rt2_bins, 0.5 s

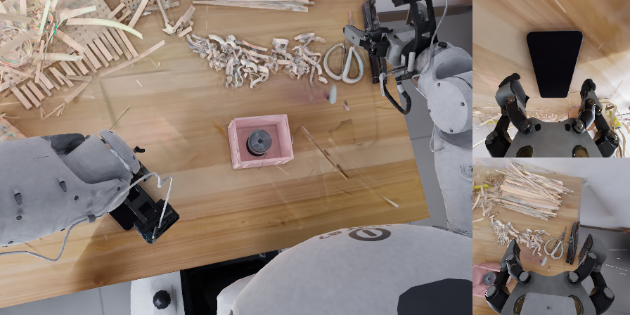R 460 -241 186, 80 12 -59, 15 -99 1, 120. L 254 251 26, -1 -1 -100, -55 83 0, 105. Camera 170 173 844, 13 -18 -97, -17 -97 16

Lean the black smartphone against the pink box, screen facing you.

0 128 128 128 128 128 128 0 129 128 119 128 126 128 35
